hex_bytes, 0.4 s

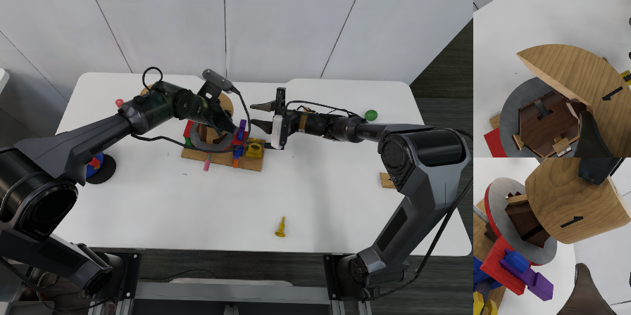R 63 568 420, -89 27 37, 0 -81 59, 37. L -29 542 388, 38 83 42, 78 -5 -62, 36. Camera 765, 2 90 44, 100 -2 0

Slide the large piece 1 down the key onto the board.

800800800800800800A008377B87C07157D776CFFF
